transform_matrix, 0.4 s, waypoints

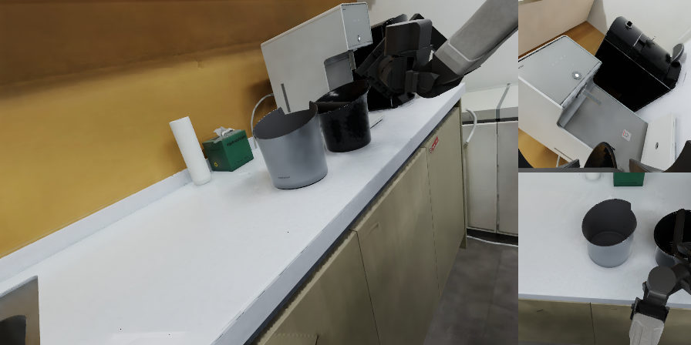R 532 -238 178, 52 -84 14, -45 -41 -79, 55. Camera 208 460 245, 75 -58 -31, -66 -69 -29
matrix: -0.728 -0.451 0.516 0.532 -0.347 -0.408 -0.845 -0.238 0.591 -0.794 0.141 0.178; gripper: 0.055

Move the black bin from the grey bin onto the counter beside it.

matrix: -0.689 -0.510 0.516 0.527 -0.348 -0.391 -0.852 -0.239 0.636 -0.766 0.092 0.159; gripper: 0.057
